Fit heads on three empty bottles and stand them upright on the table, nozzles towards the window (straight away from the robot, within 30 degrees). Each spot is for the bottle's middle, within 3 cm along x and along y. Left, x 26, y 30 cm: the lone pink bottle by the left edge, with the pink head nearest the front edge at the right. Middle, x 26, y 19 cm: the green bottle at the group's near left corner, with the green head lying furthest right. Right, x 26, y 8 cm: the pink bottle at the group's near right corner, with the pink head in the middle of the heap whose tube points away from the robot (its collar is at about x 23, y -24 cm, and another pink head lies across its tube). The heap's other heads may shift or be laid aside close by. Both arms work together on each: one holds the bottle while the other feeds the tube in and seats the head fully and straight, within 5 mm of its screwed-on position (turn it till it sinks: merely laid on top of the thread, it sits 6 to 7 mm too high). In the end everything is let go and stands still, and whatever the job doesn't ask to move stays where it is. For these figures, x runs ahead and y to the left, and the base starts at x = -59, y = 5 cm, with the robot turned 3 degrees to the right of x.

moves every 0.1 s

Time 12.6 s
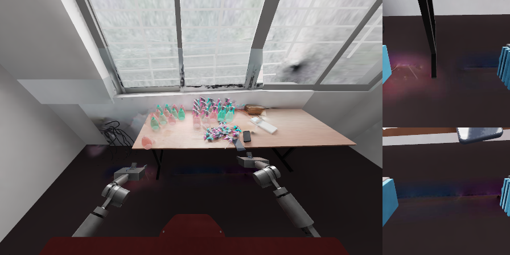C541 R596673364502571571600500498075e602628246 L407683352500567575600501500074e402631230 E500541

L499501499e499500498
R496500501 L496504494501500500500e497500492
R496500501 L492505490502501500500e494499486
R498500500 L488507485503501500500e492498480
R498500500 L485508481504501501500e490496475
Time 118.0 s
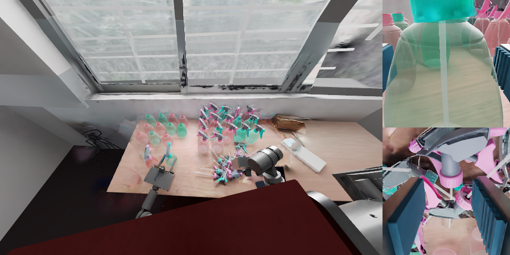C550 R570660305501599516400501498033e583626246 L464660321530499595595500470066e420625199 E489551

L477505495498492501500e507496488
L496501499
hold
hold
hold
L500502500
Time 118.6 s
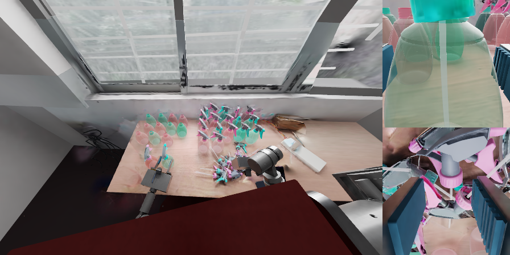C550 R570660305501599516400501498033e583626246 L460661320526501597597501474066e422625196 E489551

L500503500
L500503500
L500502500
L500502500
L500503500e493502505
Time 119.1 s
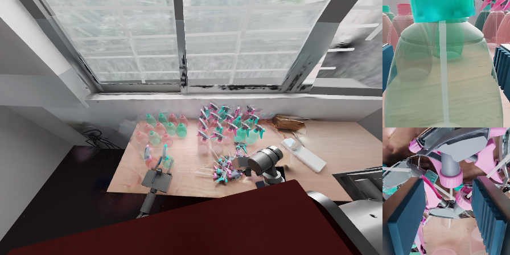C550 R570660305501599516400501498033e583626246 L460662320526501597597501474066e421625197 E489551

L500504500e493502505
L501502500
L500502501
L500504500
L500503500
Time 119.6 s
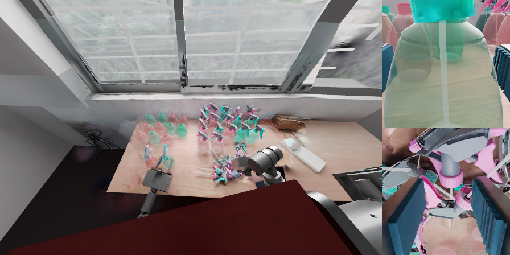C550 R570660305501599516400501498033e583626246 L460663321525499597597500475066e420625198 E489551

L500500500
L500500500
hold
hold
L500500500500500500514
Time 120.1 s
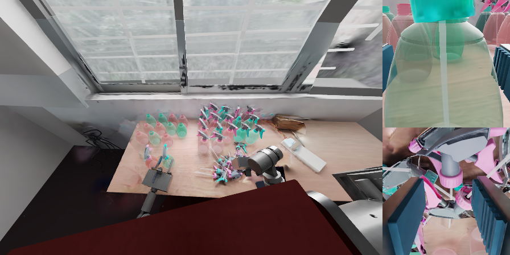C550 R570660305501599516400501498033e583626246 L460663321525499597597500475069e420625198 E489551

L500500500500500500509
hold
hold
L499478495
L497456490
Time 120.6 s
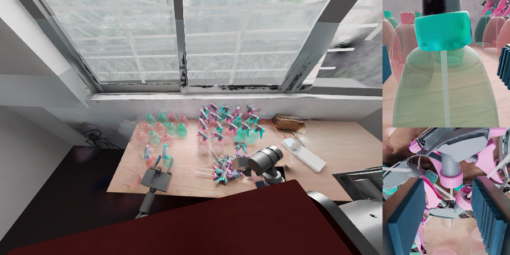C550 R570660305501599516400501498033e583626246 L459656320525500597597500475074e422624195 E489551

L498452492495500501500
L500453496492501502500
L497459505488501503500e551479484
L495465513484501504500
L495476517483501504500
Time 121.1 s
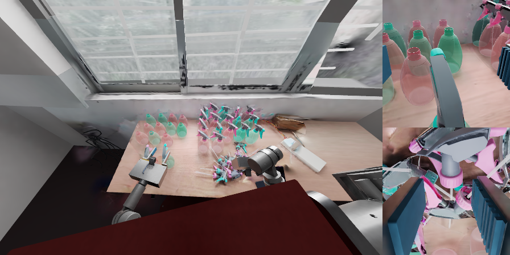C550 R570660305501599516400501498033e583626246 L459634322527522594596500472074e441616188 E489551

L493481521483501505500
L492485523484501508500
L492483524485501507500
L493482523484502505500e480515580
L493482523484502506500e477506588
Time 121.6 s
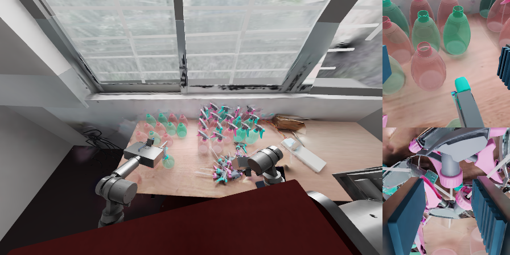C550 R570660305501599516400501498033e583626246 L455627334525554580595500470074e438622220 E489551

L493481524485501506500
L493481524485501505500
L493482524484501505500e478471580
L492481524484502506500e478462574
L493481523485502505500
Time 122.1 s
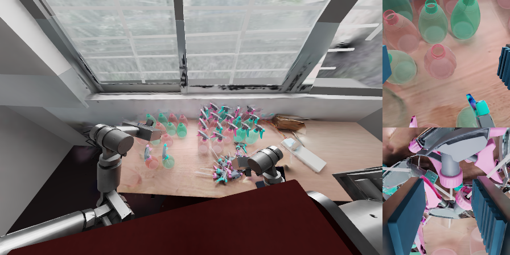C550 R570660305501599516400501498033e583626246 L451618346520578559594500467074e429610261 E489551

L493481522484501504500
L496488513491501503500e489470530
L499494504e494493508
hold
hold
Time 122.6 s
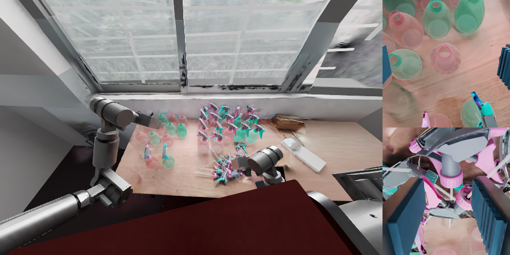C550 R570660305501599516400501498033e584626246 L450614350518585550594500466074e426598273 E489551

hold
R502501504501500499500e504500500
R506502511505501498500e517500498
R509504518511502496500e533500494
R509507520514502496500e544497491
R505510515513499497500e551493491
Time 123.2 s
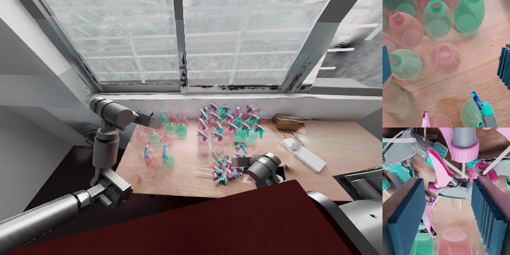C550 R573662313506594533400505502033e598625244 L450614350518585550594500466074e426598273 E489551

R499513506511496499500e554488492
R494517494508495502500e552484491
R492519485504495503500e545483492
R494517481501495503500e533485495
R497511486500497502500e520490496
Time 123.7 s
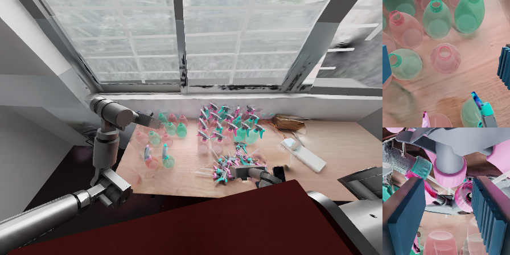C550 R569671308499591542400501495033e620617240 L450614350518585550594500466074e426598273 E489551

R500505494e507496499
hold
hold
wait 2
L501504503e498502499
L504513509501500500500e494505498
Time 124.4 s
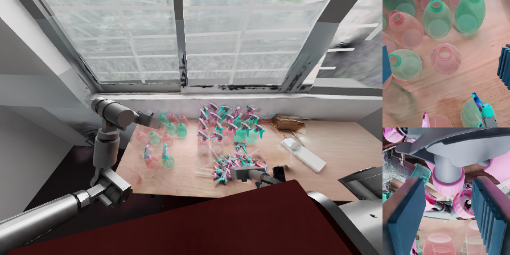C550 R569671307498591542400501494033e622616240 L450615352518585550594500466074e425598273 E489551

L507525516502500501500e488508496
L508538519e483510495
L507549518e481510494
L505555515e480511493
L503557510e480510493
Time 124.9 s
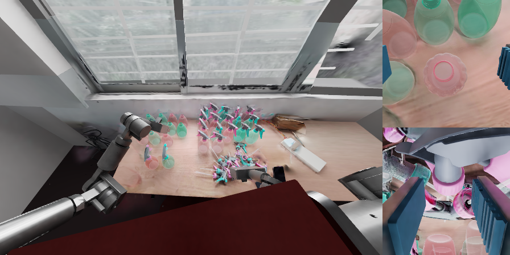C550 R569671307498591542400501494033e622616240 L454639361517584552594502466074e416603271 E489551

L500553505499501500500e482508494
L497543501498500499500e486506495
L497526500e491503497
L499509500e497501499
hold
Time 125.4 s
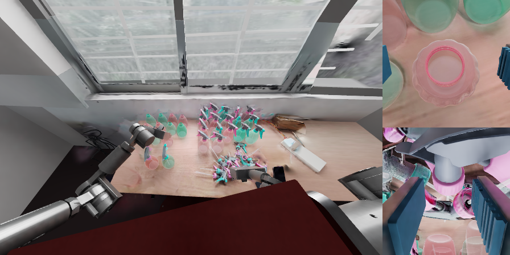C550 R569671307498591542400501494033e622616240 L453654362518585550594500466074e411606269 E489551

hold
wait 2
R500501500 L500501500
R500503500499499500500 L501502500
R500504501 L500502500
R500504501 L500502500e491497503
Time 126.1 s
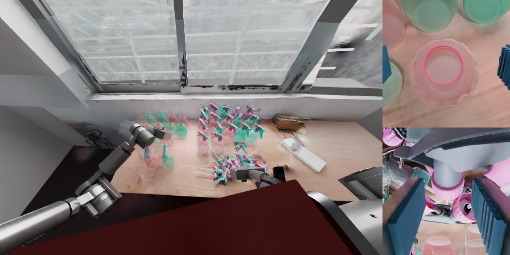C550 R569672307498591541400501494033e622616240 L454655361518585550594500466074e411606268 E489551

R500503500499500500500 L500502500e489496504
R500503500 L499502500501501501494
R500504501499499500500e495502495 L500500500501501501494
R500504500e495502494 L500500499500500500488
R500504500 L500500500500500500488
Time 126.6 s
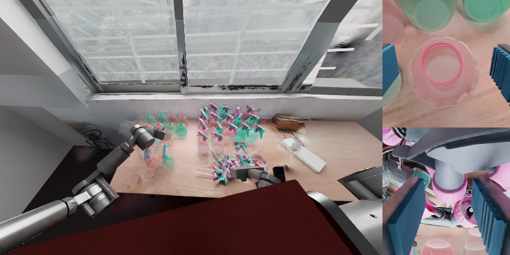C550 R569674308498591540400501493033e621617239 L454656361518585550594500466062e408605269 E489551

R500504500 L500501500500500500488e493496504
R500503501 L500500500500500500488e492495504
R500504501 L500499500500501500488
R500504501 L500500500500500500488
R500503501499500500500 L500501500500500500488
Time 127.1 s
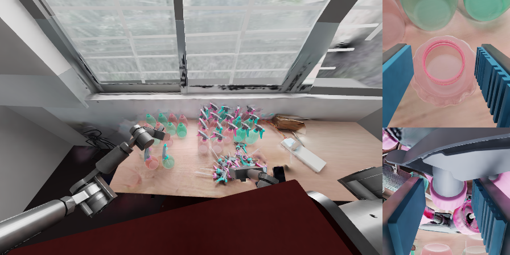C550 R569676308497592540400500493033e621617239 L453656361518585550594500466040e406604270 E489551

R499503501 L500500500500500500488
R500503501e495502495 L500500500500500500488
R500504501e495501494 L500500500500500500488
R499504501 L500500500500500500488
R500503501 L500500500500500500488
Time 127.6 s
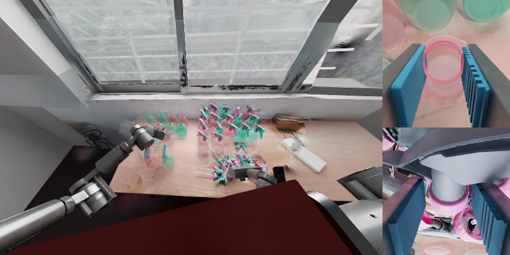C550 R569678309498592540400501493033e620617238 L454656361518585550594501466023e406604270 E489551

R500503501 L500500500500500500488
R500504501 L500500500500500500494
R500504501 L500500500500500500494
R500503501 L500500500500500500494
R499503501 L500500500500500500504
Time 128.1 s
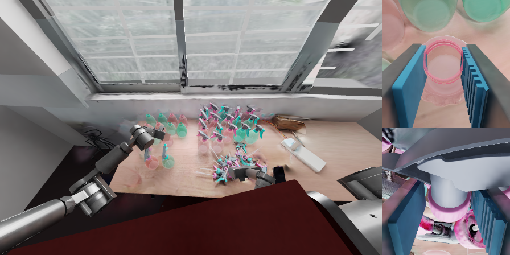C550 R569679309498592540400501493033e620617238 L454656361518585550594501465023e406604270 E489551

R499504501
R500502501500500500494
R500500500500500500494
R500500499500500500488e497501495
R500500500500499500494e497501496
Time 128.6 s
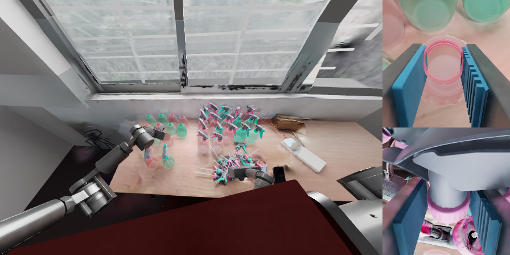C550 R569680310498592540400501492030e619618238 L454656361518585550594501465023e406604270 E489551

R500500500500500500488
R500500500500500500494
R500500500500500500494
R501490489492500499494
R501480478485500499504
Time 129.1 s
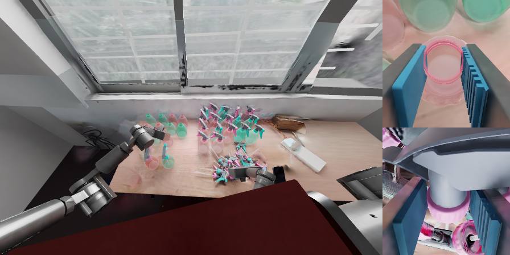C550 R570677306499595532400501492030e616619241 L454656361518584550594501465023e406604270 E489551

R501476479483500499500
R501474481483500499500
R499471485484500500500
R498469488485499500500
R495468495488499501500
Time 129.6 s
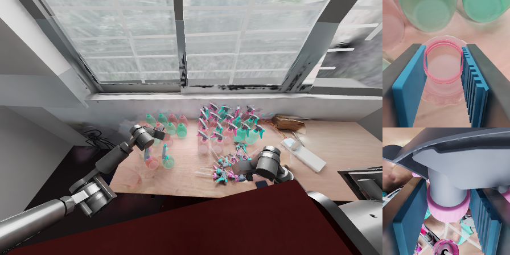C550 R570662297500600502400500492030e604623258 L454656361518584550594501465023e406604270 E489551

R492467500491500503500e465501534
R491467503494500504500
R490468505495500504500
R490468505496500504500
R490468506496499504500
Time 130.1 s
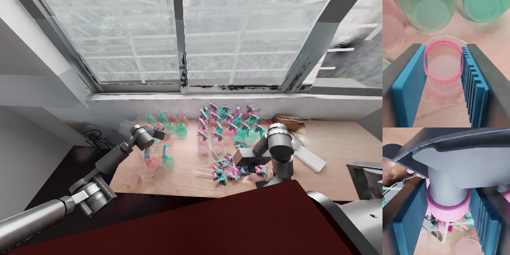C550 R565644299493599490400493494030e593621277 L454656361518584550594501465023e406604270 E489551

R497482504498498502500
R499495502e506496507
Re504499501
hold
hold
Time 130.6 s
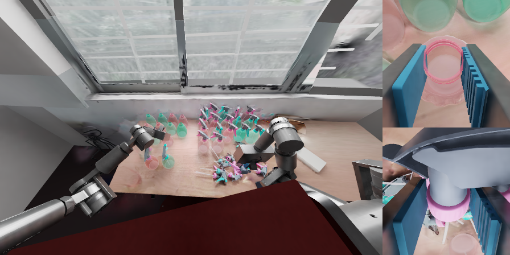C550 R565642299493599489401492493030e596617284 L454656361518584550594500465023e406604270 E489551

L512491494500507500500
L523483489500515500500
L526480488500517500500
L527480487500517500500
L526480487499517500500
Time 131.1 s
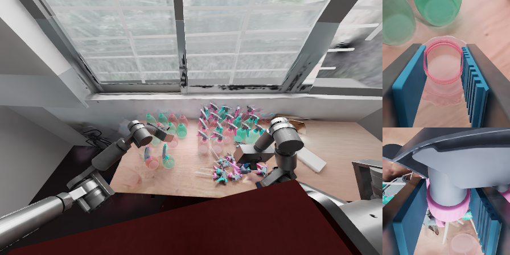C550 R565642299492599489401492493030e596617284 L465647355531585543581501441023e405600273 E489551

L526480487499517500500
L526479488500517500500
L526480488500517499500
L526480487500516499500
L526480487500516500500
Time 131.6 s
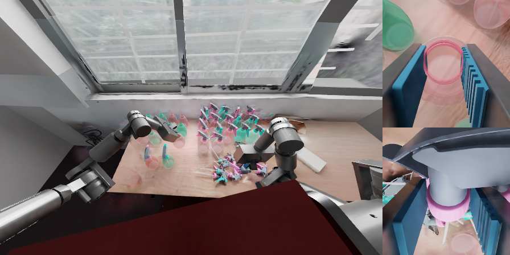C550 R565642299492599489401492493030e596617284 L480636348543585531558500418023e407593279 E489551

L515488493500510500500
L504496499
hold
hold
hold
L502505496e502505497
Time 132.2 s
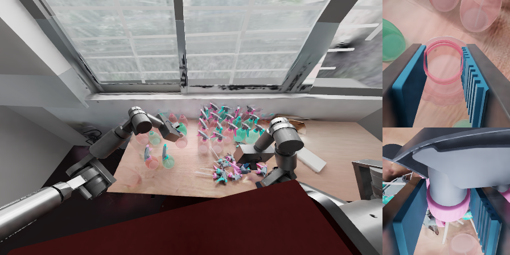C550 R565642299492599489401492493030e596617284 L483634347545585528553500415023e409592279 E489551

L506517485500501501500e506517490
L512529471500502502500e511529480
L517535460e515537471
L520534455e518540464
L520529453e520537460
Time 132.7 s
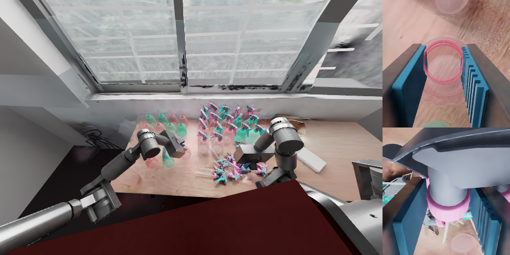C550 R565642299492599489401492493030e596617284 L490649329544586528551502414023e415607267 E489551

L517519459500499499500e519530462
L513512468499498498500e514522468
L507506480e509513479
L502502492e503505491
hold
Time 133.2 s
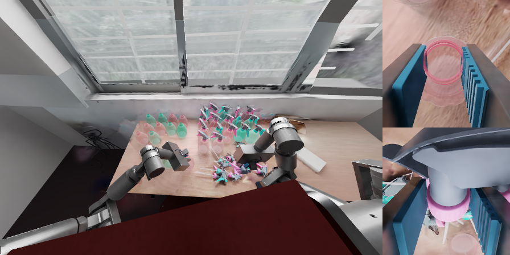C550 R565642300492599489401492493030e596617284 L495653318545585528553500415023e421616255 E489551

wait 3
L500502500
L500504500
L500504500
L500503500
L500503500
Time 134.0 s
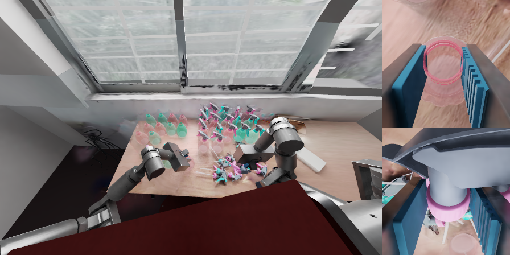C550 R565642300492599489401492493030e596617284 L495655318545585528553500415023e420617254 E489551

L500503500
L500503500
L500504500
L500504500
L500500500
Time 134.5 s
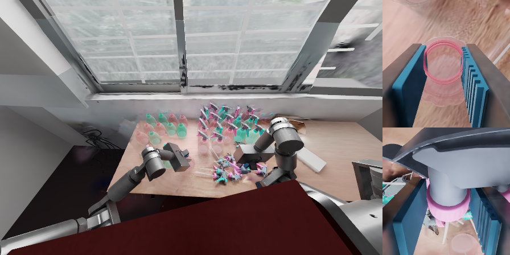C550 R565642300492599489401492493030e596617284 L495656318545584528553500415023e420617254 E489551

L500500500
hold
L500500500
L500498499
L499498499
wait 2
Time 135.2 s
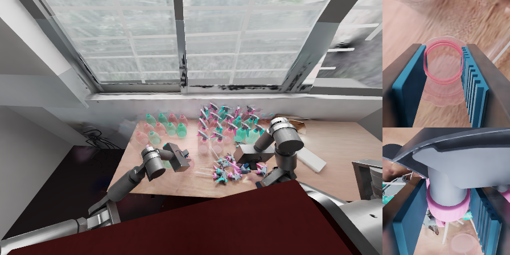C550 R565642300492599489401492493030e596617284 L495656318545585528553500415023e420617254 E489551

hold
L500500500500500500540
L500500500500500500540
L500501501505495495530
L500502501509490490512
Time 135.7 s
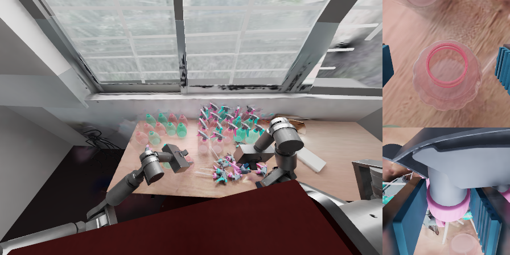C550 R565642300492599489401492493030e596617284 L495656318548581535557501418072e419619248 E489551

L500505499509490490500
L501504500510490490500
L500504500510489489500e506514447
L500504499509489489500e511510446
L500504499510490489500
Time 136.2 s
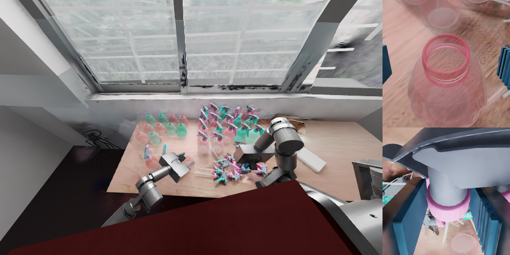C550 R565642300492599489401492493030e596617284 L495657319553561559573502432074e419627223 E489551

L500504500511491489500
L500505500512492489500
L500505499512494490500
L500503499507497494500
L500503499506498495500
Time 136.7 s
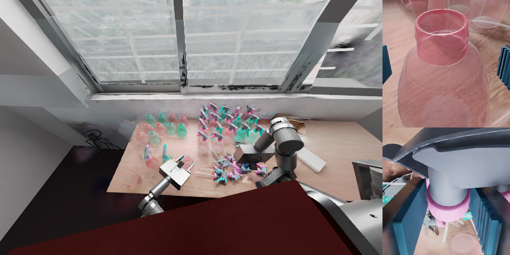C550 R565642300492599489401492493030e596617284 L495659319554539574580501441074e423626205 E489551

L499503500508498494500
L499503499508498494500
L499502500505499496500
L499503500505499496500
L500503500507499495500
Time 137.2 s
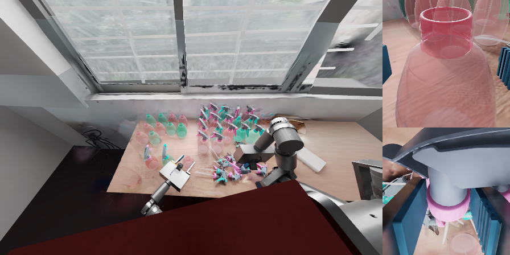C550 R565642300492599489401492493030e596617284 L495661319556524580582501443074e427625201 E489551

L499503500508499494500
L499502500508499495500
L499502501507499495500
L499503500507499494500
L499502500508499494500
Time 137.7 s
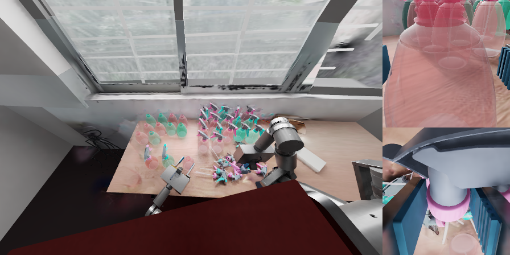C550 R565642299492599489401492493030e596617284 L495663317556507582583500444074e431624203 E489551

L499501501507499495500
L499500502504499497500
Le492503504
L500499500500500500494e490503501
L500499499500501500494
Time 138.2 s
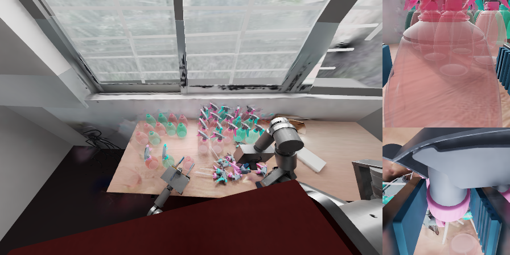C550 R565642299492599489401492493030e596617284 L495663318556500583583500444070e429625207 E489551

L500499500500501500488
L500499500500500500494
L500500500500500500488
L500500500500500500494
L500499500500500500488
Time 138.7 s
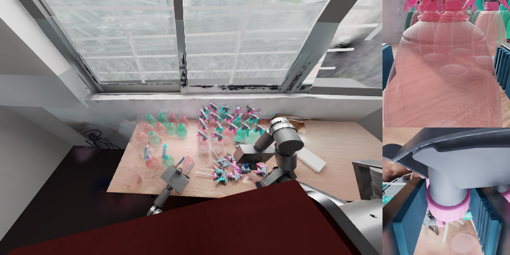C550 R565642299492599489401492493030e596617284 L495663318556500583583500444068e429625207 E489551

L500500500500500500494
L500500500500500500494
L500499500500500500494
R497500500500501501500e500500499 L500500500500500500504
R488501499499505504500e499501498
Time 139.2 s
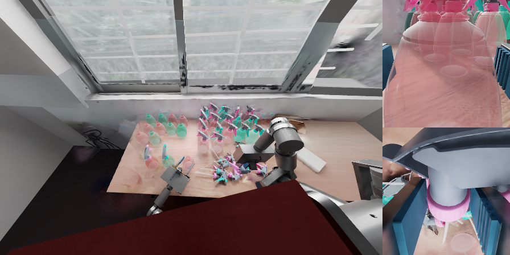C550 R563642300491599489401490495030e596618283 L495663318556500583583500444068e429625207 E489551

R477501500497511508500e498502496
R467500500495517511500e496503495
R458498501493521514500e495504493
R452494503490524516500e494505492
R448490505488528517500e493505491
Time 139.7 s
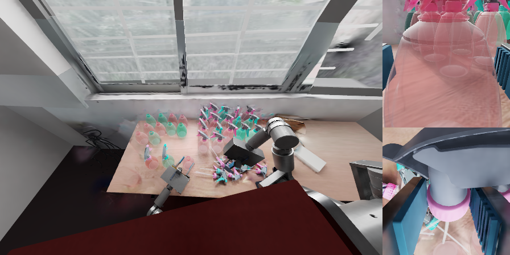C550 R542640301462591487412468536030e594620280 L495663318556500583583500444068e429625207 E489551

R446486508486530519500e493506489
R448482512483530519500e493506488
R451478516480530520500e493505489
R456476518479529520500e493505488
R462475521479527518500e493504489
